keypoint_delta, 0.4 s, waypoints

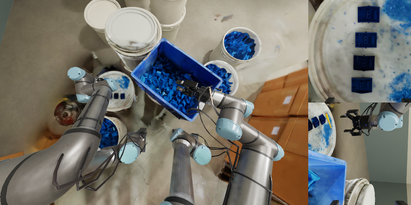R 130 473 165, -83 31 47, -27 -95 16, 70. L -433 749 217, 0 100 -1, -6 1 100, 81. Camera 1308, -1 99 13, 100 1 0

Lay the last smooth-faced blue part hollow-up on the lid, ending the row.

R500500500501504499499496501 L499499502500499504500500495
